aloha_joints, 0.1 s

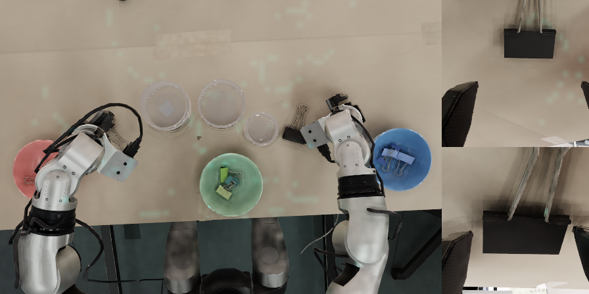R joints -80 -40 68 61 -38 -13 62, 386 -278 15, 18 -42 -89, 91 42 -1, 68. L joints -81 61 -57 31 29 -30 -80, 362 245 80, 22 26 -94, -73 68 1, 73. Camera 338 -4 722, -2 1 -100, -3 -100 -1
[-1.421, 1.058, -1.002, 0.547, 0.513, -0.530, -1.393, 0.89, -1.393, -0.707, 1.183, 1.062, -0.657, -0.232, 1.090, 0.83]

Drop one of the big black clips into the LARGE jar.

[-1.421, 1.058, -1.002, 0.547, 0.513, -0.530, -1.393, 0.88, -1.402, -0.668, 1.199, 1.163, -0.672, -0.281, 1.043, 0.34]
